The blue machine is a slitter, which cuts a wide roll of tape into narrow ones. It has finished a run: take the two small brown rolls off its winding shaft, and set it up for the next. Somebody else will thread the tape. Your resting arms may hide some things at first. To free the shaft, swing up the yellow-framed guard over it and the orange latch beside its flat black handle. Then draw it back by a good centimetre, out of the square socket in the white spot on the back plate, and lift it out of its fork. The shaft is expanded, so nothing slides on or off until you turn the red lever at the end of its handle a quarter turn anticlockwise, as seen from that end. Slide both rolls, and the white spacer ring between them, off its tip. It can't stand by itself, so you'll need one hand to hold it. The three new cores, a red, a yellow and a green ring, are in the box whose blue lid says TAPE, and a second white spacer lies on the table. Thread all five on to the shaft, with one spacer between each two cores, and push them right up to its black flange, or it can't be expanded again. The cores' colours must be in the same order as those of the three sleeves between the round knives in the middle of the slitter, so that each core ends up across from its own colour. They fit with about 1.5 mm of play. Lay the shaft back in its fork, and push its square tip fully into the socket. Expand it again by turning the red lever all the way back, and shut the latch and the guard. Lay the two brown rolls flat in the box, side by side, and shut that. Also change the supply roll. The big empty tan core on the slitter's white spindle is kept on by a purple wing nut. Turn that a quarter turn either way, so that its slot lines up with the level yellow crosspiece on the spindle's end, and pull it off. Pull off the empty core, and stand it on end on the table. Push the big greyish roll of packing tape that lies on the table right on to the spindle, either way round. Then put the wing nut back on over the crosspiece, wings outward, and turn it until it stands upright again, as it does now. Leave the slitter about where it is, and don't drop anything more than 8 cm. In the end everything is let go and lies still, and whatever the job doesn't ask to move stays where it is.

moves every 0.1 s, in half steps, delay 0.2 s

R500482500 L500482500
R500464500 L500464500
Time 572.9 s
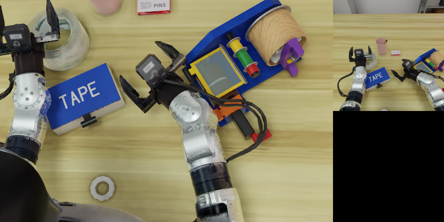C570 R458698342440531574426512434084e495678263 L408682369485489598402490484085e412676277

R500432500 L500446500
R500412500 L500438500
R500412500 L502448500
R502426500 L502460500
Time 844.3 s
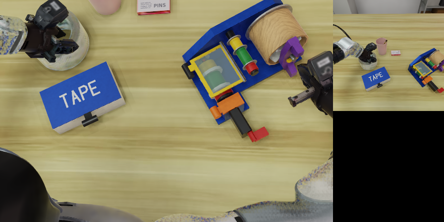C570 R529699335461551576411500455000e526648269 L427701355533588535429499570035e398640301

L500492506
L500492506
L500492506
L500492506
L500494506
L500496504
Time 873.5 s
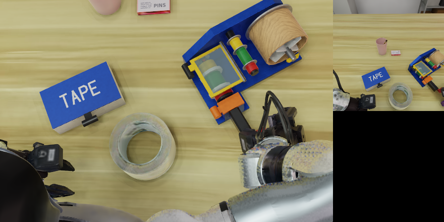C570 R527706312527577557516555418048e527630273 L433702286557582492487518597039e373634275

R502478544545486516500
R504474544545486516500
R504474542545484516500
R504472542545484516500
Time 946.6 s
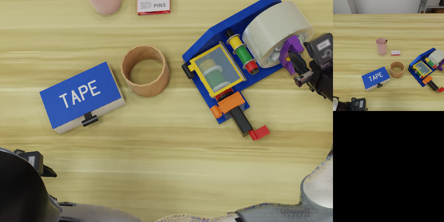C570 R527691340459547578411500453025e527646269 L426701284556582494485518597040e371629269

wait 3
R505494490
R511488479
R513482471
R511478473
R509478476
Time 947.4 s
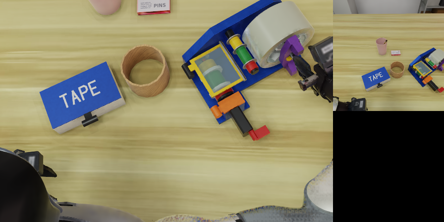C570 R529690337460548578411501454025e528644267 L426701284556582494485518597040e371629269

R509480478
R509482478
R509484480
R507488486
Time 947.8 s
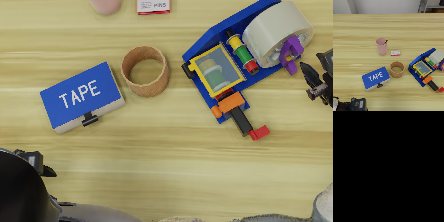C570 R531687333459548578411500454025e530641263 L426701284556582494485518597040e371629269

R505490490
R507492488
R509494486
R509494486
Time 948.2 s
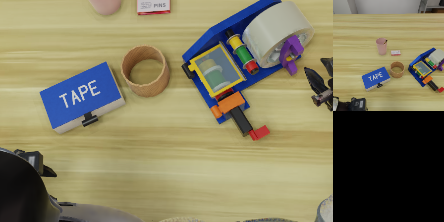C570 R533685330459547578411500453025e530639261 L426701284556582494485518597040e371629269

R509492488
R508492492
R504496496
R502498498
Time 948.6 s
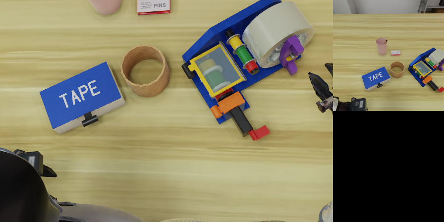C570 R534685328459547578411500453025e531638260 L426701284556582494485518597040e371629269

R504498498
R504498498
R504498498
hold
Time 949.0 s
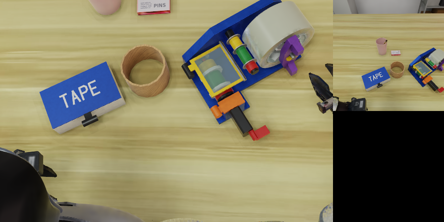C570 R534684327459547578412500453025e531638260 L426701284556582494485518597040e371629269

hold
hold
hold
hold
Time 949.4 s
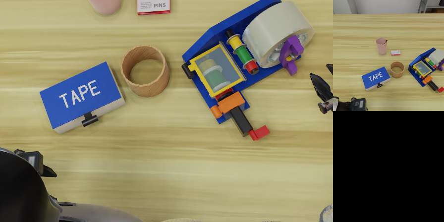C570 R534684327459547578411500454025e531638259 L426701284556582494485518597040e371629269

hold
hold
hold
hold
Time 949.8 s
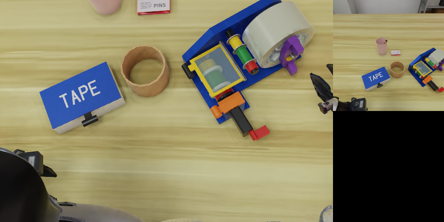C570 R534684327459547578411500454025e531638259 L426701284556582494485518597040e371629269

hold
hold
hold
hold
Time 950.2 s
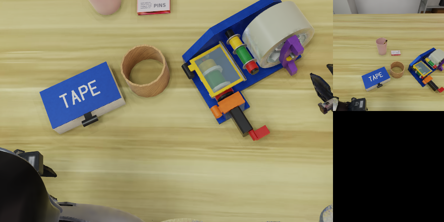C570 R534684327459547578411500454025e531638259 L426701284556582494485518597040e371629269

hold
hold
hold
hold
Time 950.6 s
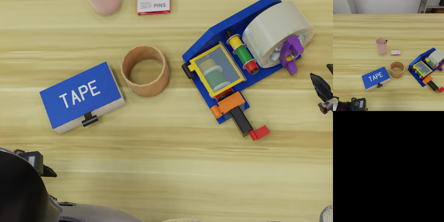C570 R534684327459547578411500454025e531638259 L426701284556582494485518597040e371629269

done
